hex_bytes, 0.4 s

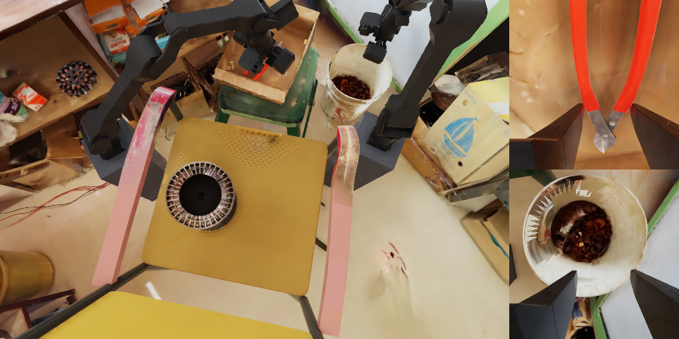R 412 870 656, 2 99 16, 42 -15 90, 45. L 42 804 565, 17 96 23, -78 -2 63, 35. Camera 903, 0 97 25, 100 0 0

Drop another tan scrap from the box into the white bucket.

8008008008008008007A582B80486F7FB80D80066E
